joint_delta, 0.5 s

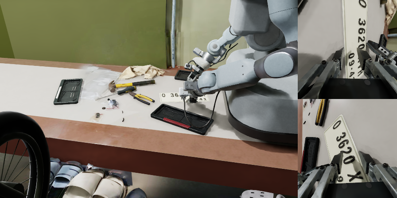R joints -95 66 15 88 55 -15 -4, 247 -161 21, 54 39 -74, -15 -83 -54, 40. L joints 77 -70 9 -82 -68 23 -3, 229 -65 20, 29 -67 -69, 8 -70 71, 31. Camera 261 1202 754, 12 -85 -51, -99 -13 0

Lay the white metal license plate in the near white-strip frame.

R497505495506496502507501 L489502519498484490486499
